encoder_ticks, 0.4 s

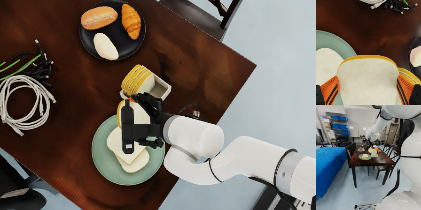R joints 5 -25 -77 0 -10 -39, 803 70 162, 68 6 -73, 53 -73 43, 97. Camera 558 249 1429, 15 -20 -97, -81 -58 0
2103,1766,1177,2053,1937,1604,97

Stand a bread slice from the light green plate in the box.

2068,1820,1303,1999,2148,1779,95
